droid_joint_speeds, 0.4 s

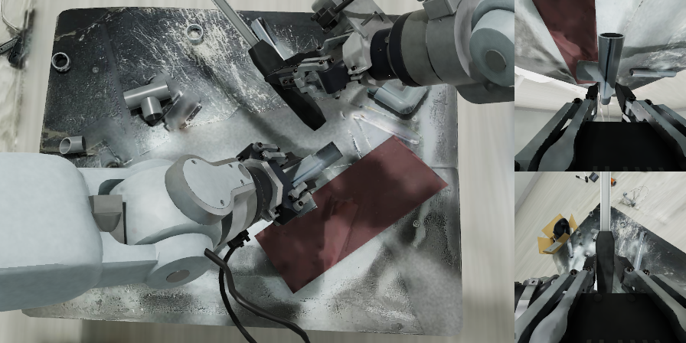R joints 38 50 -89 84 106 -30 -20, 559 -20 180, 16 68 -72, 69 -59 -41, 28. L joints -41 -64 100 -107 72 -16 22, 459 -55 106, 33 -46 -82, 83 56 2, 28. Camera 295 -6 846, 21 2 -98, 1 -100 -1

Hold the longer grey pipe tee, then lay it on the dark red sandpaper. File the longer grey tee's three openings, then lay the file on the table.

[-0.01, 0.67, -0.34, -0.08, -0.04, -0.13, 0.78, 1.00, 0.29, -0.53, -0.15, 0.43, -0.56, -0.48, 0.29, 1.00]
